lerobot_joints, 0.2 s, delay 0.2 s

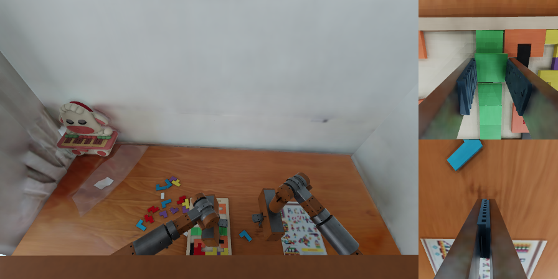R joints 116 -75 -125 -88 28 100 -56, 325 -212 57, 1 3 -100, 100 0 1, 0. L joints -94 -106 148 -78 -2 84 32, 314 -30 32, 0 -22 -98, -100 2 0, 28. Torso joints 294. Base. Camera 58 -1 885, 66 0 -75, 0 -100 0
{"right_j1.pos": 116.3, "right_j2.pos": -75.5, "right_j3.pos": -125.4, "right_j4.pos": -87.7, "right_j5.pos": 28.0, "right_j6.pos": 99.8, "right_j7.pos": -55.7, "right_grip.pos": 0, "left_j1.pos": -94.4, "left_j2.pos": -106.0, "left_j3.pos": 148.1, "left_j4.pos": -78.5, "left_j5.pos": -2.0, "left_j6.pos": 83.8, "left_j7.pos": 32.1, "left_grip.pos": 32, "t1.pos": 294.0, "forward.pos": 0.0, "left.pos": 0.0, "turn_left.pos": 0.0}

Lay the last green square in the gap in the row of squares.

{"right_j1.pos": 116.3, "right_j2.pos": -75.5, "right_j3.pos": -125.4, "right_j4.pos": -87.7, "right_j5.pos": 28.0, "right_j6.pos": 99.8, "right_j7.pos": -55.7, "right_grip.pos": 0, "left_j1.pos": -94.4, "left_j2.pos": -106.0, "left_j3.pos": 148.0, "left_j4.pos": -77.9, "left_j5.pos": -2.0, "left_j6.pos": 83.3, "left_j7.pos": 32.3, "left_grip.pos": 19, "t1.pos": 294.0, "forward.pos": 0.0, "left.pos": 0.1, "turn_left.pos": 0.0}
